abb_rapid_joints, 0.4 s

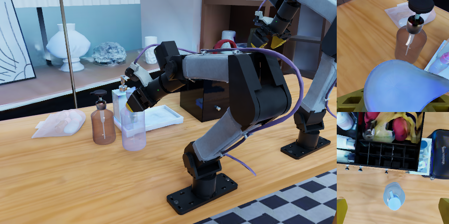R joints -13 77 98 -82 -6 -12, 277 -279 304, 49 -2 -87, 0 -100 2, 93. L joints -2 51 40 -31 -32 -27, 269 306 187, 66 50 -57, 61 -79 2, 35. Camera -445 618 503, 78 -48 -41, -53 -85 0
T_ROB_R: MoveAbsJ [-13.3,76.7,97.9,-82.3,-5.6,-12.2], vmax, fine, tool0;
T_ROB_R: g_MoveTo 93.0;
T_ROB_L: MoveAbsJ [-2.2,50.9,40.2,-31.0,-31.5,-26.7], vmax, fine, tool0;
T_ROB_L: g_MoveTo 35.4;

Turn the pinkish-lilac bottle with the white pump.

T_ROB_L: MoveAbsJ [15.6,46.4,37.3,-21.3,8.5,5.0], vmax, fine, tool0;
T_ROB_L: g_MoveTo 0.0;
